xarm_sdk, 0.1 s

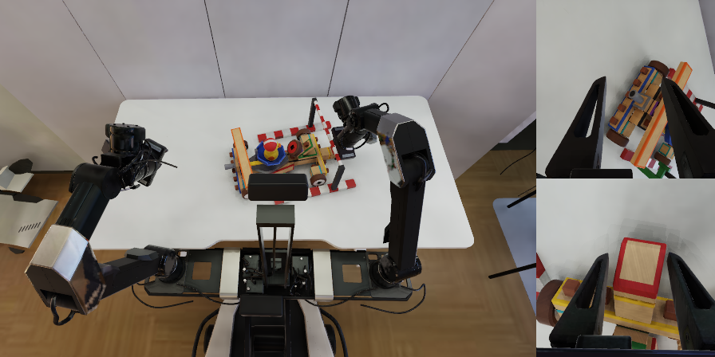R 379 -194 32, 21 16 -97, -95 -21 -24, 45. L 229 308 214, 67 -4 -74, 64 -47 60, 41. Camera -173 1 859, 47 3 -88, 3 -100 -2
right.set_servo_cartesian([378.9, -193.9, 32.0, -166.2, 5.9, -75.9])
right.set_gripper_position(396)
left.set_servo_cartesian([229.4, 307.9, 214.0, 140.8, -17.0, 67.2])
left.set_gripper_position(363)

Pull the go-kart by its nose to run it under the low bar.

right.set_servo_cartesian([378.9, -193.9, 32.2, -166.0, 6.0, -75.9])
right.set_gripper_position(339)
left.set_servo_cartesian([229.4, 307.8, 214.0, 141.0, -16.9, 67.1])
left.set_gripper_position(366)
